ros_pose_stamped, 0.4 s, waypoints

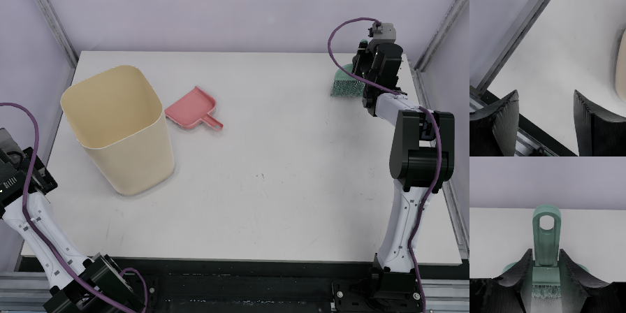R 632 -325 139, 97 1 -23, 1 -100 -2, 24. L 191 482 176, 55 42 -72, 61 -79 1, 55. Camera -173 12 956, 50 2 -87, 2 -100 -1
right_pose: {position: {x: 0.6322, y: -0.3246, z: 0.1390}, orientation: {x: -0.785, y: 0.002, z: -0.619, w: 0.010}}
right_gripper: {position: 0.0237}
left_pose: {position: {x: 0.1913, y: 0.4823, z: 0.1764}, orientation: {x: -0.876, y: -0.303, z: -0.356, w: 0.118}}
left_gripper: {position: 0.0553}

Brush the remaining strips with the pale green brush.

right_pose: {position: {x: 0.5132, y: -0.3336, z: 0.1537}, orientation: {x: -0.772, y: -0.003, z: -0.636, w: 0.005}}
right_gripper: {position: 0.0000}
left_pose: {position: {x: 0.1914, y: 0.4822, z: 0.1765}, orientation: {x: -0.876, y: -0.302, z: -0.357, w: 0.118}}
left_gripper: {position: 0.0552}
